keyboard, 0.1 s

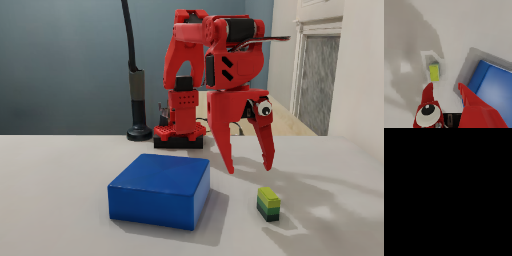R 65 146 330, 4 99 -10, -99 2 -12, 36. Camera 215, 0 30 96, 100 1 0

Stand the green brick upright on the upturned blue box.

> d3 f2 s1 x1
